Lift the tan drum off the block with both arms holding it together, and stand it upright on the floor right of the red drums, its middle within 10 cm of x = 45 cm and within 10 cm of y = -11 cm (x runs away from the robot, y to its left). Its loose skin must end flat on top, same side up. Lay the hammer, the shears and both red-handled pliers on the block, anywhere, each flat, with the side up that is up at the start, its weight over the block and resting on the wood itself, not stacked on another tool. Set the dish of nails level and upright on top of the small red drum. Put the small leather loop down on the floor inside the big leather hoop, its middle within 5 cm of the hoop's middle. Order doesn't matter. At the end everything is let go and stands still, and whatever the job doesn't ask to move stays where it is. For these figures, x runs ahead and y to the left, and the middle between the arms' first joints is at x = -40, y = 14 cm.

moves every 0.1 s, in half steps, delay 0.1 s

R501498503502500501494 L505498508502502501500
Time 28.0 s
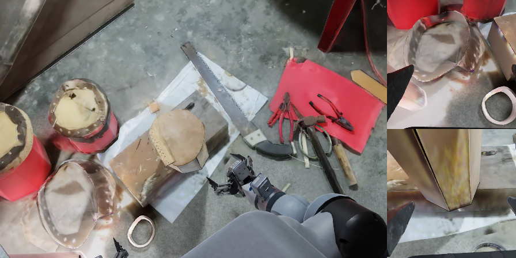C571 R515810326444559558571499570102e619732225 L429807268463557573588498547101e491732135

R501494505502502501494 L510498515502506501500
R505490512503502502480 L524496535504512500485e463510499
R507484516504504505483e513494513 L532494549508518502485e452514502
R508480521506504506470e516494516 L538490557511520502477
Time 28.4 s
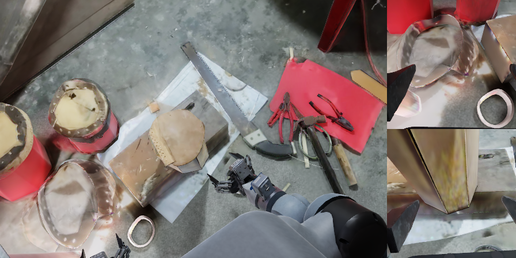C571 R515808328443557560572499569089e619732225 L432806273466555577591498542094e487733136

R507480520507502504478 L540492558509522501485
R507480520507504504468 L539492560509522501479
R508480521506504506478 L538490562510522503486
R508478521506504506469 L539492560510522503480
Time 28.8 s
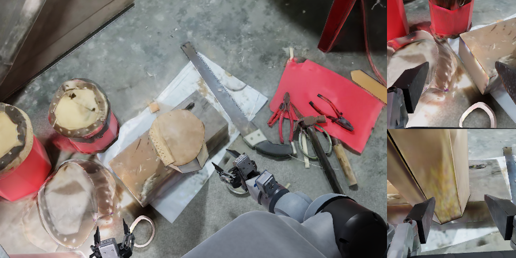C571 R517804332443552564574499567053e621731227 L440804284478549584596496527069e480738138

R508480521507504504478 L539492560511522502486
R507480520506504506469e508498510 L539492560509520501479
R507478523506506506479e510498511 L539492560508520502485
R508484518505504503478 L539492560510522503479
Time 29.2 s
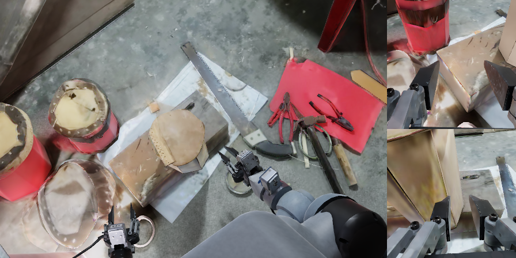C571 R518800336443547568576499565018e621731227 L448802296490543590599496513046e473744144

R505488512505502503488 L539492560510522503486
R502492508 L537492559510520503479
L536492554509520501486
L524498535504514500491
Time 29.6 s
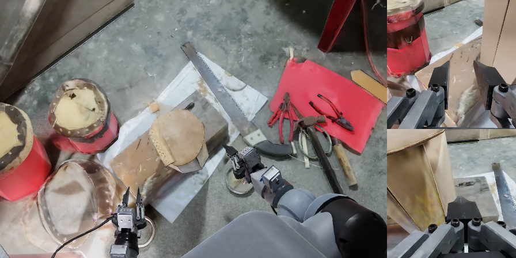C571 R519798338443544570577499564000e622731228 L456800308504536593600497497023e468750151

L516498528503510502488
L519498527503510502489
L518496529506510501493
L516496524504508500500
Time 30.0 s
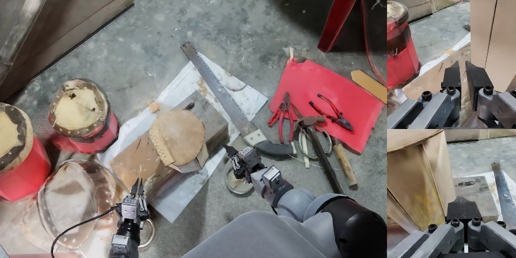C571 R519798338443544570577499563000e622731228 L460799314511533594599498489007e464753156

L512500519502506501500
L507500511
L507500509502502501494
Re507498509 L508500510503504499494
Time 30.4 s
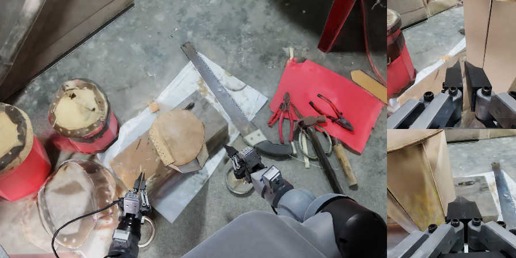C571 R519798338443544570577499564000e622731228 L462798317514532594599499486004e463755159

Re507498509 L511500513
L508500514502504501500
L510500511
L504500505
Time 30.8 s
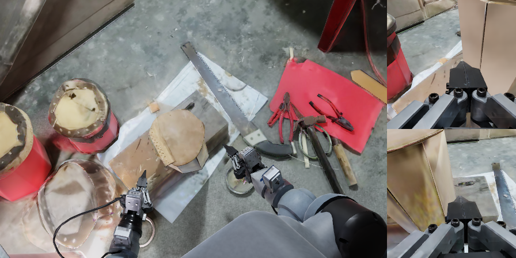C571 R519798338443544570577498564000e623730229 L463798319516530594599499484000e462756161

hold
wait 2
R494500503 L502500508
R488500509 L504500516
R475502522 L508500533
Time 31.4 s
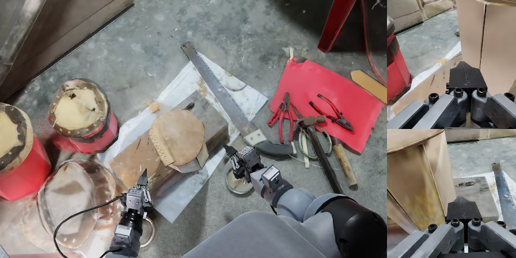C571 R518798338443544570577499564000e622732230 L464798320516530594599499483000e462757162

R466502531 L511502544
R457498537 L512498554
R454498538500498500500 L510500554
R470498524 L505500535
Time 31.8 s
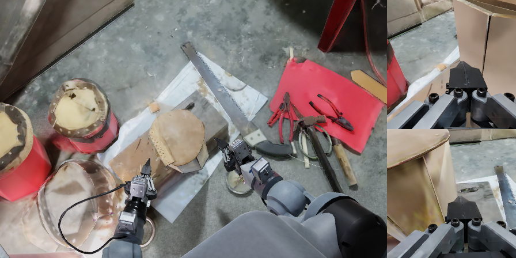C571 R512798344443544569577499564000e618738234 L466798329516530594599499483000e463760169

R473498519 L507502527
R473502514 L510504527
R477498515 L512498523e483504520
R483500501 L512500512e479500508
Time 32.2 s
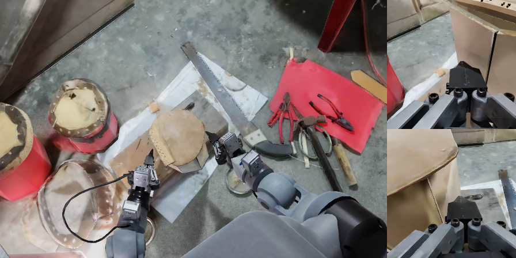C571 R506798348443544569577499564000e615744238 L468798335516530594599499483000e463763175

R485502494500498500500 L516502505
R484500491497498501500e504502509 L520502502499502497500
R486498492497498501500 L522500499
R486498489498496503500 L524500498500504496500
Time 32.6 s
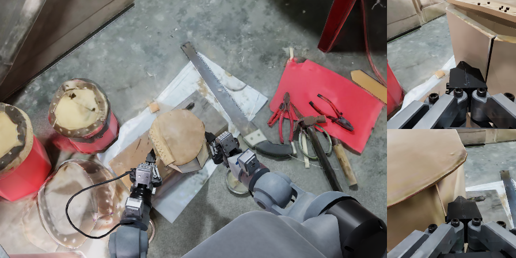C571 R504798349443544569577499564000e614745239 L469798337516530594599499484000e461763176

R483496485498494503500 L532498498500506496500e484498500
R481496482498494503500 L536496498500508496500e481498500
R479494481497494505500 L538496499501508498500
R477494480497494505500 L539496497500508496500
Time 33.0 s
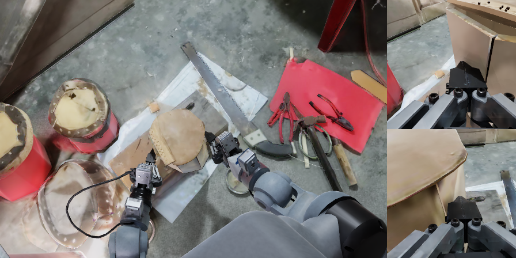C571 R504798349443544569577499564000e614745240 L469798337516530594599499484000e459762176

R475494479497494505500 L541496497500508496500
R475494479497494505500 L541496497500508496500
R475494479497494505500 L541496497500508496500
R474494480498494503500 L541496497500508496500
R476494481498494503500 L541496497500508496500
R475494479497494505500 L541496497500508496500
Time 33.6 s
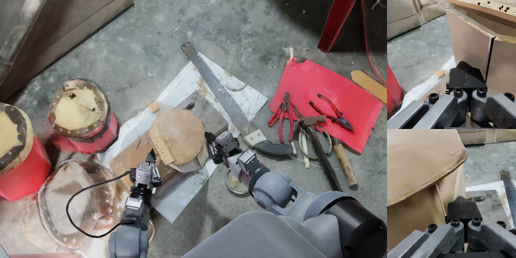C571 R504798349443544569577499564000e614745240 L469798337516530594599499484000e459762176

R475494479497494505500 L541496497500508496500
R475494479497494505500 L541496497500508496500
R475494479497494505500 L541496497500508496500
R475488479497494505500 L541490497500508496500
R474484480497494505500 L540484498501508494500
R474468480497494505500 L540470498503508495500
R473454482499494506500 L540456498503508495500
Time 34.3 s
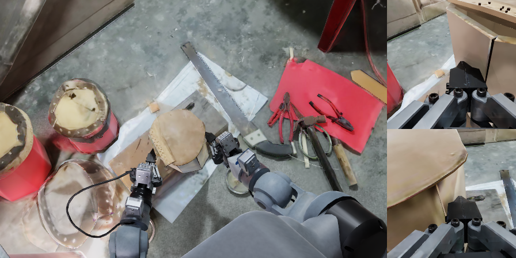C571 R504798348443545569577499564000e615745240 L469797336516531594599499484000e459762176

R471444490499492509500 L537450504503508495500
R469444493499490509500 L537450508503506495500e492500505
R468450507500486507500 L536456517503502495500
R468454518500484507500 L539460525503500495500
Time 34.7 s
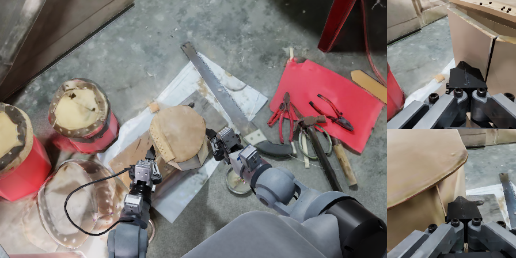C571 R504792350442545568576499565000e616744242 L469791338515531594599499485000e458762177

R471462534500482507500 L543468537503500495500
R469470540499480506500 L544472544505498496500
R470478543500480504500 L546478548503498495500e505512547
R469478544500480504500 L547484546501500494500e498510547
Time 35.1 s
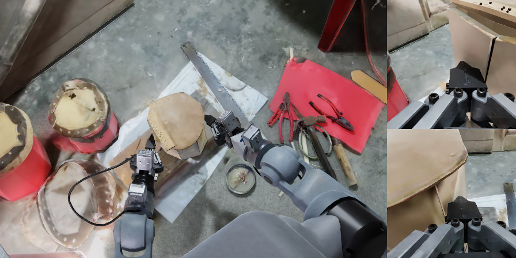C571 R503787359436545563570499572000e617745252 L469787345508530595600499492000e461765183

R468480542499478506500 L546482548502502497500
R470478543499478506500 L548480549503502495500
R468480542499478506500e507492583 L548480549503506495500e488506551
R467480541499478506500e504490584 L545480550502508497500e475502555
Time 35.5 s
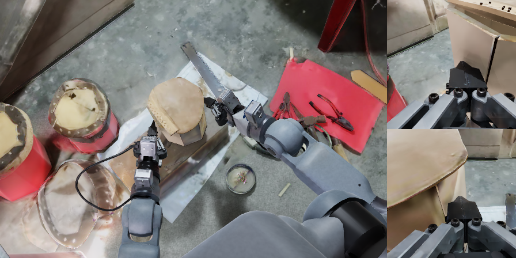C571 R502786372430544556562499578000e618746267 L469785354504530595600499497000e461766192

R465482535498478503500 L542482550501508498500
R466484534497478505500 L540482549502508497500
R465486532497478505500 L539482551503508495500e475498555
R463492531497480505500 L538484550503510495500e466494557
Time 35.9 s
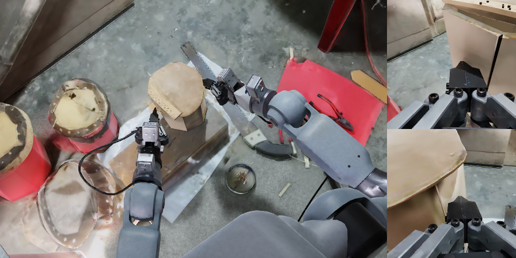C571 R500784385425544549554499584000e617744282 L470784363504530595600499496000e458767201

R459496529497480505500 L532488552504510498500
R456500527497480505500 L530492552502506497500
R457504530497482505500 L530494555500506496500
R453508528497484505500 L527496556502506497500e474486559
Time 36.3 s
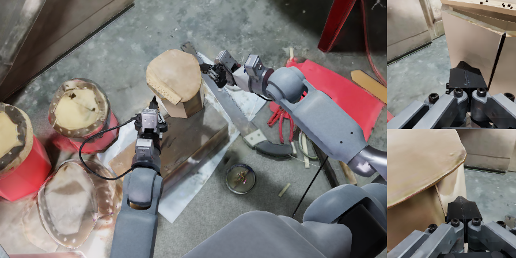C571 R497784397421544542547499588000e613743295 L469784373504531595600499496000e454766211

R450514526498484503500 L523500555502504497500e467484560
R446516524498484503500 L519502555
R446516524497484505500 L520502556501504498500
R447516527495484504500 L521498559
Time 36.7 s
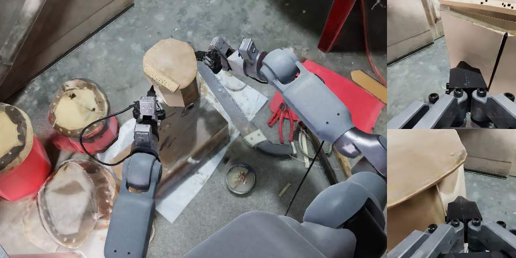C571 R493787409419544538542498591000e604744306 L467788383502532595600499498000e449763222

R448516525495484504500 L522496557502504497500e486480559
R449512516497484505500 L522496550e479476555
R454510503497486505500 L525490540
R456510495495488504500 L526490534504504498500
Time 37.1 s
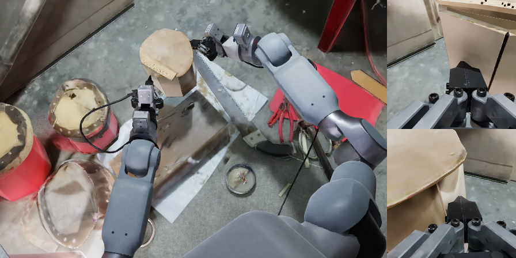C571 R489790419417544534537498593000e595743315 L464790392501533594600499499000e447760231

R460508493496488502500 L530486532505504496500
R459506490498488503500 L530484527504504498500e483480532
R461504484498490503500 L528482523504504498500e474478531
R461506479495490504500 L526480522504506500500
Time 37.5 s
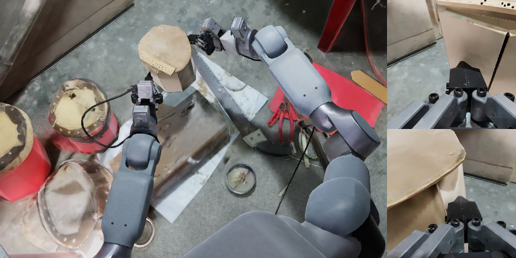C571 R488791424416544533536498593000e589742320 L464792396500533594600498500000e446758236

R461504475495488504500 L527482518504506498500
R462504478498488503500 L528482519504506498500
R465502481498490503500 L533480522505506496500e489484523
R465502481498490503500 L533480522505506496500e485482526
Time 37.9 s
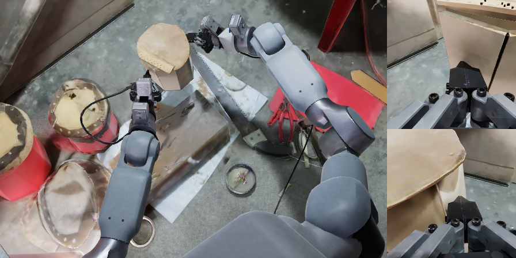C571 R487792426416544532535499594000e586741322 L463793398500534594600499501000e444756238

R462500473498490503500 L530478516504506500500
R464502467497490505500 L529478510505506499500
R466502464495490504500 L530478508504506498500
R466500464496490502500 L530478508504506498500
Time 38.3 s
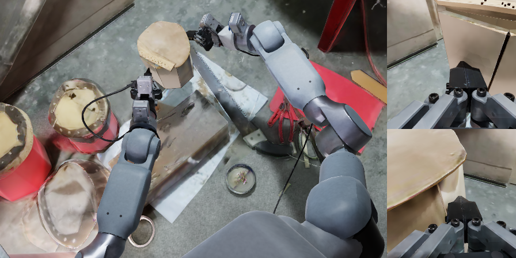C571 R486793428416544532535498594000e585741323 L463793399500534594600499501000e442754241

R465498465498490503500 L531478507504506498500
R465496465498490503500 L531478507505506496500
R465496465498490503500 L533476508505506496500
R465496465498490503500 L533476508506506497500
R465496465498490503500 L533476508505506499500
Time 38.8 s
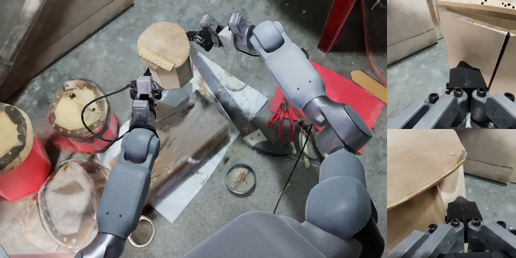C571 R486793427416544531534499594000e585741323 L462793399500534594600499501000e442754241

R465496465498490503500 L533478508504506498500
R465496465498490503500 L533480508504506498500
R466496466498490503500 L533476508505506496500
R466496466498490503500 L533476508505506496500
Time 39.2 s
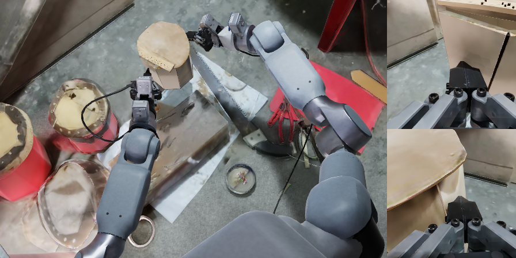C571 R486793427416544531534499594000e585741323 L462793399500534594600499501000e442754241

R466506466498490503500 L534484509504506498500
R466514466498490503500 L534492509502506497500
R466536466497492505500 L534512509499508497500
R467552469496492502500 L537526512498512496500e495486525
R468566467496492502500 L537538512495514497500e492480530
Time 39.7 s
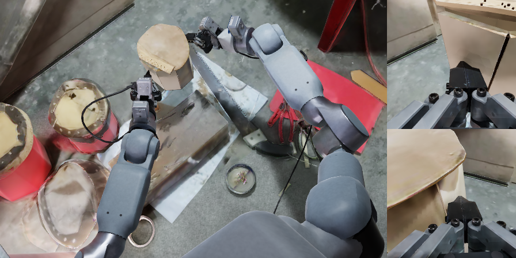C571 R486797427416544532534498594000e583741323 L462798399501536593600499500000e442753242

R468566467496490502500 L534536513494518499500
R468570465496490502500 L532538512494520499500
R470570468496492502500 L535534516495520497500
R470566468495492501500 L535530516497518498500
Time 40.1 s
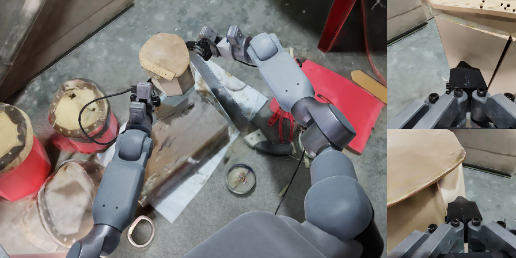C571 R486809428416543532534498594000e575742325 L463811398509544590600499491000e440750246

R470562468495492501500 L532524517498516499500
R472546469497492501500 L532512517501512498500
R474536469496492500500 L530502516504508498500e508486526
R477526472497492501500 L530496513504506498500e504488521
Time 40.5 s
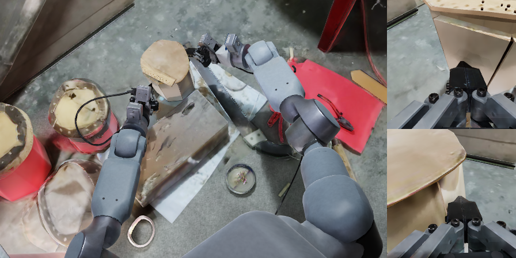C571 R486819427416544532534498594000e567741328 L463821398514548587599499485000e442748251

R478520478497494501500 L524496510503506499500
R484512484 L520492509
R487510483497496501500e485496503 L511496504501502498500
R492510486 L508498502
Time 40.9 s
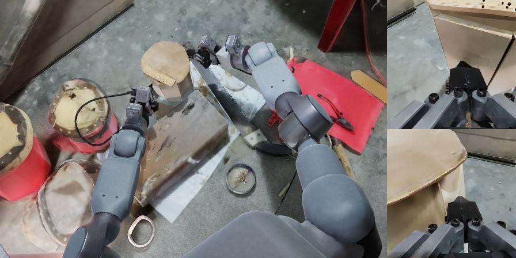C571 R486821428416544532534498594000e562739330 L463822399515547587599499483000e442746253

R494508490 L502500501500498500500
R497508494498498499500 L499500497
R502504501e492496505 L499498495
R505504503 L493500491e481494496
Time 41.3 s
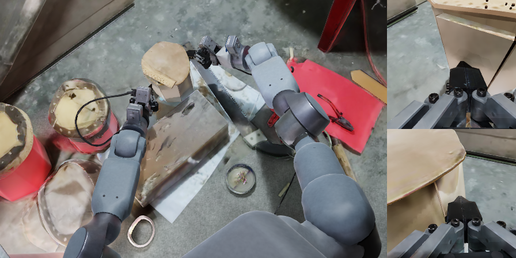C571 R486822427416544531534499594000e560737331 L462823399514548587599499484000e442746253

R504500505e491492507 L494500494e484492500
Re504502498 L495500497
R499504497e511510493
R498502496e515514490
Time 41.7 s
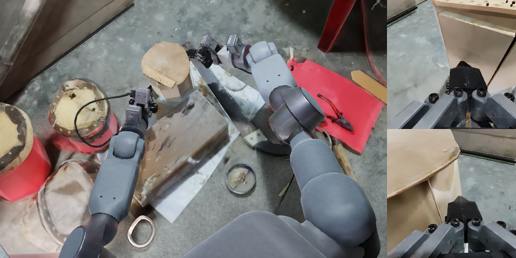C571 R487822428416544531534499594000e556735333 L462823398515548587599499484000e440746252

Re518514490
Re519516488
Re519516488
Re519516488
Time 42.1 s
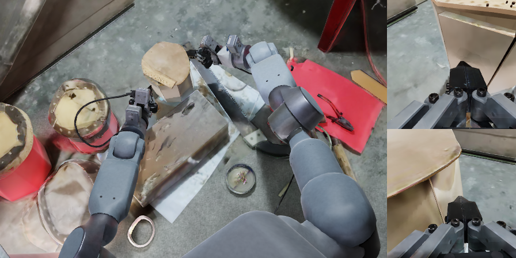C571 R487822428416544531534499594000e556734333 L462823398515548587599499484000e439746252

Re521516489
Re521516489
Re521516489
R508502498 L499498495502496501500
R516506496 L498496492504492500500
R539514488e571544463 L505492480513482498500
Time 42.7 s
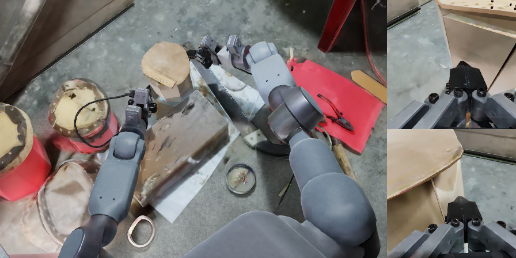C571 R487822427415544530533499594000e558735333 L461822397512547588599500486000e439746251

R555518481500504500500e591552452 L505488473517474499500
R554522467499510497514e630576417 L513490459515474497500
R538522443500508496507 L512486456515476497500
R511514430499512497511 L513486447513478498500
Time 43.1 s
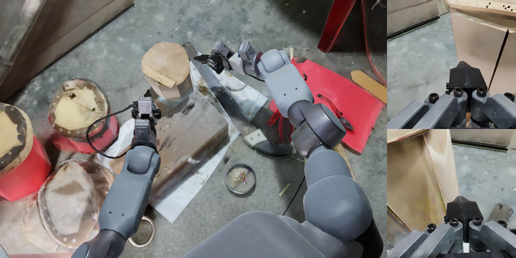C571 R498827424418546535539499592005e573744323 L460819392496536593600500504000e441752242

R508514431499518497505 L515490439508482498500
R502516422499518497512 L516488433505486499500e487516448
R500516426498520496509 L516488430503490499500e479510448
R484514433498520496516 L520488431501492498500
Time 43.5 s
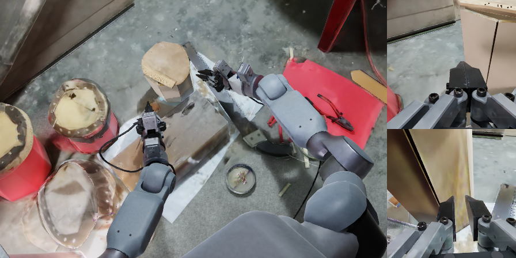C571 R501831411425549545551499586016e589752305 L460817380483531593598500518000e441757232

R466512436497520498512 L519488428501490498500
R455508446497516498515 L519488428501490498500
R456506460499514497509 L519490428501490498500
R460500488500510500507 L517488429501490498500
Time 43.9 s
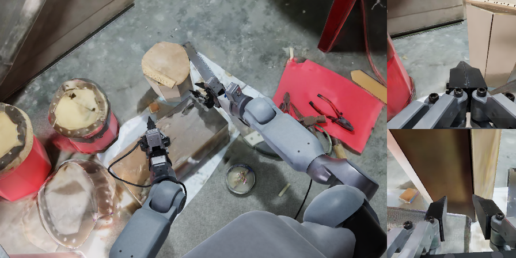C571 R495834401434552554563499578033e592757294 L462814366476530592597500526000e439759221

R464500502 L518490427499490497500
R472498520 L510494427498490499514
R473502526 L508496428498492499506
R464500530 L502502427495492497506
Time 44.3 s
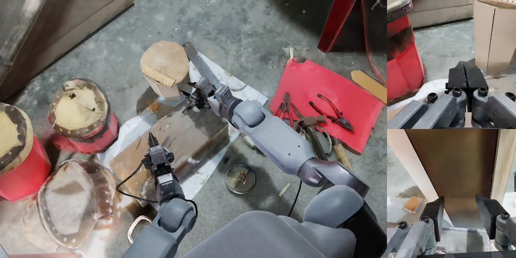C571 R489834402435551556565499576038e586759293 L463812351469531590594499533004e439761211

R459500534 L497506426493490496500
R455500536 L495506430493490496500
R457500537 L492508430493492496500
R457500537 L488508430493492496507
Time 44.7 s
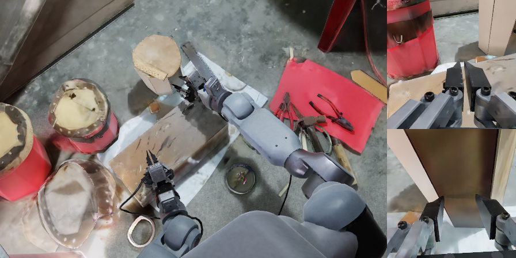C571 R481834408435552556565499576038e578759299 L461814337463535586592499540005e438761201

R457500537 L487510427493492496507e503496439
R457500537 L489510428493492496509e507496441
R457498537 L487512427491490495506
R474494524 L486508429491490495508
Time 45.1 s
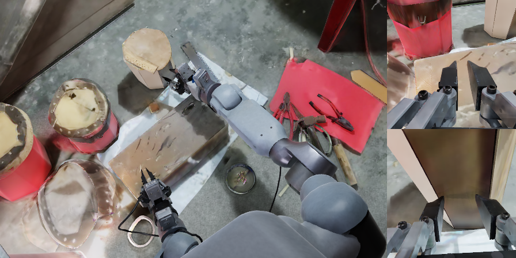C571 R472834415435552556565499576038e568758305 L458816323459540582589499545013e438759190

R489490510 L488508430493490496505
R520488486 L487508427493490496507
R533482475 L490508434493492496505
R529488478 L493504456495496497500
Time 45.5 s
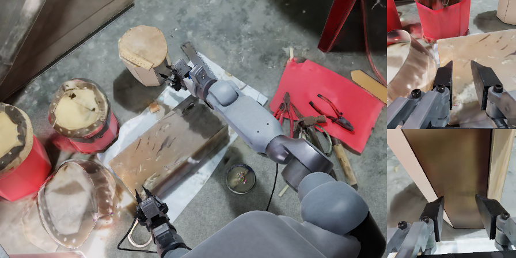C571 R472832416435552556565499576038e567757307 L455817309454546576586499552021e437757182

R516490484 L494504466498496496505
R512490488 L492504467498494496505e507494472
R515494490 L494506466497496498500e507494472
R512496491 L496504472497496501500
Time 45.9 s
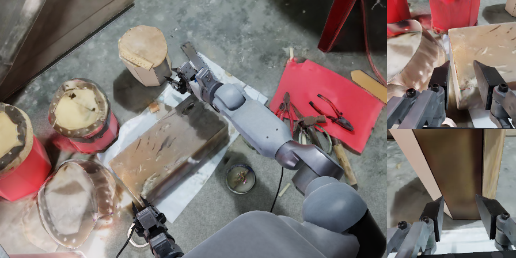C571 R475830413435551556565499576038e573758303 L454818301453549574584498554027e436755176

R509496493 L494502478
R506498497 L496502484498498499500
R503498499 L496502486
R503500499 L497502485498498499500
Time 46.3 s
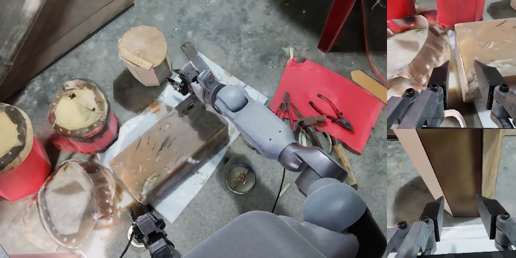C571 R476830412435551556565499576038e575758302 L453819297452550572583499556027e437754174

R504500500 L496502484
L496502486498498499500
L498502492
hold
